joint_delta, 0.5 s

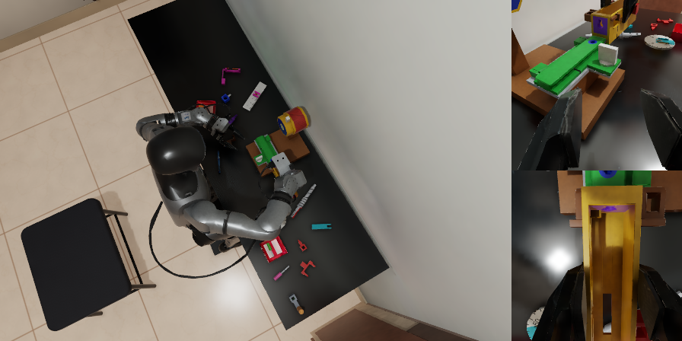R joints -92 -55 87 6 43 34 53, 308 -89 100, -1 33 -94, 100 1 0, 35. L joints 15 47 3 -25 -31 5 -44, 220 102 103, 51 -83 -24, -85 -52 0, 45. Camera 87 -322 1257, 12 25 -96, 90 -44 0

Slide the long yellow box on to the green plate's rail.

R495497498499505491501465 L500500500500500500500501
